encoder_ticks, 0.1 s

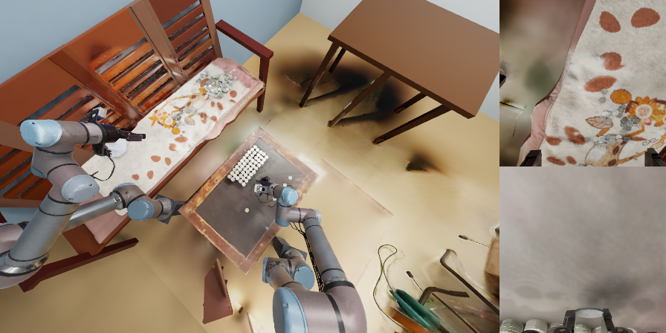R joints 105 -83 134 -159 -57 -58, 383 -90 34, 12 59 -80, -98 21 0, 24. L joints 72 -127 113 -102 -81 -16, 370 539 352, 48 1 -87, -1 100 1, 88. Camera 250 -94 989, 23 9 -97, 34 -94 0
3237,1109,3569,234,1394,1392,24,2868,603,3329,883,1130,1869,88

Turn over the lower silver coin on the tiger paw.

3302,1073,3504,413,1275,1362,13,2868,603,3329,883,1130,1869,88
